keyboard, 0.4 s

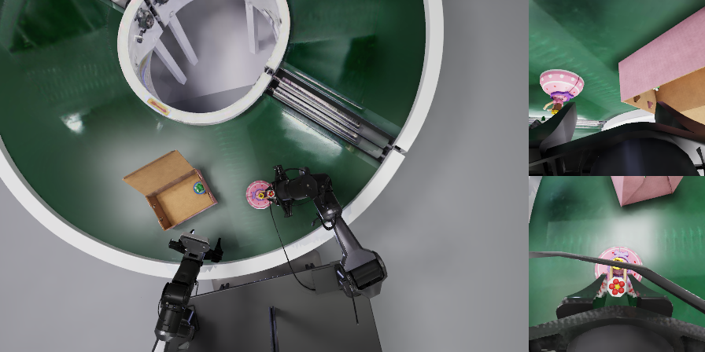R 26 1076 -15, -56 82 -13, -23 0 97, 24. L -180 1033 -152, 14 76 63, -97 -4 26, 80. Camera 1189, 1 100 4, 100 -1 0

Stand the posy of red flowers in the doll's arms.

R> a1 x2 L> x1
